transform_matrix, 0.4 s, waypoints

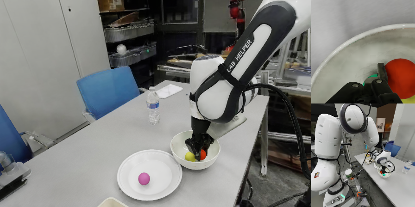R 529 -82 53, 0 1 -100, 36 93 1, 33. Camera 361 412 519, 51 -73 -45, -84 -55 -7
matrix: -0.932 0.362 -0.002 0.529 0.362 0.932 0.014 -0.082 0.007 0.012 -1.000 0.053; gripper: 0.033

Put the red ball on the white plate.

matrix: -0.934 0.356 -0.002 0.546 0.356 0.934 0.000 -0.071 0.001 -0.001 -1.000 0.153; gripper: 0.018
